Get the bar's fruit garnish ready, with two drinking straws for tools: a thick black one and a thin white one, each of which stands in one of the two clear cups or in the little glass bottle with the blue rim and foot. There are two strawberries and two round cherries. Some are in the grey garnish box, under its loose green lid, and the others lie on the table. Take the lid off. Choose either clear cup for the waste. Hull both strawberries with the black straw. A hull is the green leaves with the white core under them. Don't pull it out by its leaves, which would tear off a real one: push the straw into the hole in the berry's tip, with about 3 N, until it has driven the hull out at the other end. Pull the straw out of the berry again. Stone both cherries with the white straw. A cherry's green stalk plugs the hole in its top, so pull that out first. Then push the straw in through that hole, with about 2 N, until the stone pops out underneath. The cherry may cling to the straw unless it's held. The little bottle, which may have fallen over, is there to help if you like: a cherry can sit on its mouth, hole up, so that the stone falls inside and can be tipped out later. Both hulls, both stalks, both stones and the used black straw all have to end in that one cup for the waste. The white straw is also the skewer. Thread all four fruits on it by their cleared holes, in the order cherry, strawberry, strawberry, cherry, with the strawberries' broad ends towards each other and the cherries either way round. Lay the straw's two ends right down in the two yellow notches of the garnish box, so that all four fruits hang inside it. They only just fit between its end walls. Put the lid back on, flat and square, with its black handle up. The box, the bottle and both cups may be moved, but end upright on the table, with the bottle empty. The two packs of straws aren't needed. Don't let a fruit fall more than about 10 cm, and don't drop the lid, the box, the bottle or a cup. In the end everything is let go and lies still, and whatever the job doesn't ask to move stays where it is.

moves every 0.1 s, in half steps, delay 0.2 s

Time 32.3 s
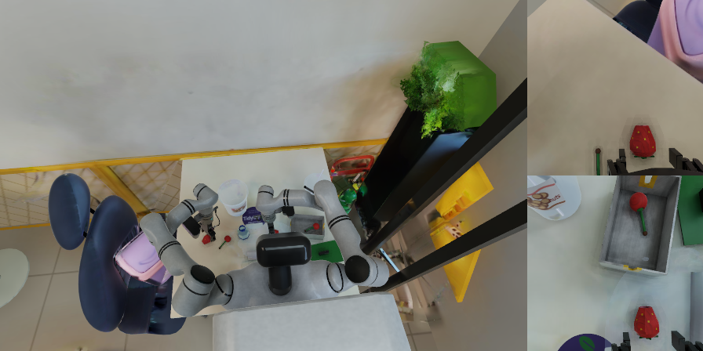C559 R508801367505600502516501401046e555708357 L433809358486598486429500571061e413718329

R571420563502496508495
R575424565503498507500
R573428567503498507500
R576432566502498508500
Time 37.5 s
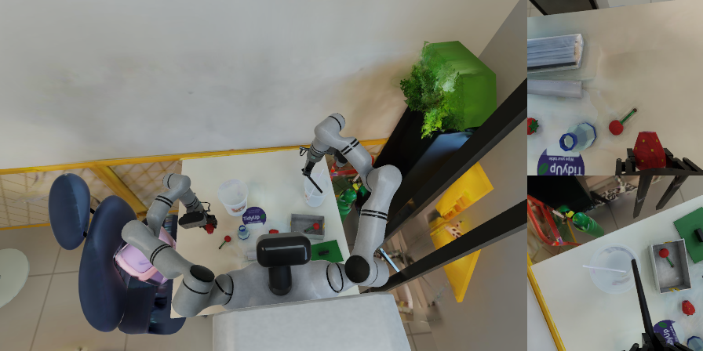C559 R538739399487598514461508408010e583678354 L441788362524596488405521476040e405711323

R474488495494568517490 L525454535489442488490
R469494499491568521490 L525458538487444487490e508500510
R466504502489568521490 L526464541487444487490e511504512
R462514504488568523490 L528470542485444486490
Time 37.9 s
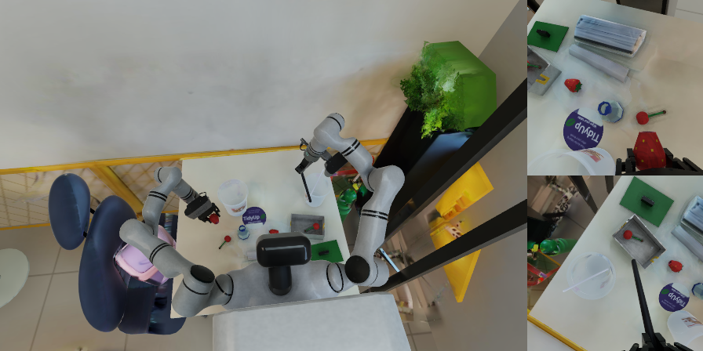C559 R533735398483597517418496442010e584678354 L446779370537593493427525436040e406709324

R460524507484566525490 L526476545485446483490
R459528512481564526490 L528480549485446483490
R457532515478564526490 L526490548484444485490
R455534518477564528490 L526496548485446483490
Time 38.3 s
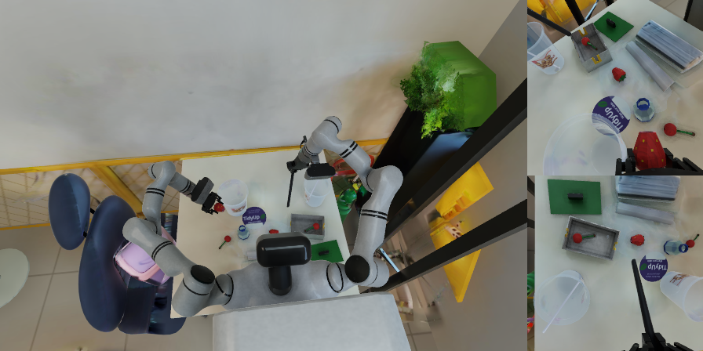C559 R525739400474595518403475493010e583681355 L451774379549587501464521409040e408710326

R455534521472564529490 L523504546483446482490
R457532522469564530490 L522512543481446481490
R457530522467562529490e483544511 L521518537481448478490
R454528523467560529490e483544511 L523522531482448476490
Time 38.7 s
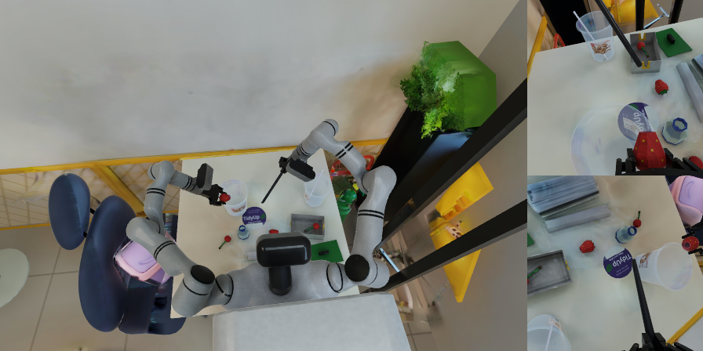C559 R516745405462591515420460545010e581687357 L456774389557581512507510401040e409713327

R466526519470548524490 L527516520490470486490
R474516514478536519490 L533510512498494496490
R486508507488520511490 L522502507
R494504501 L507500500
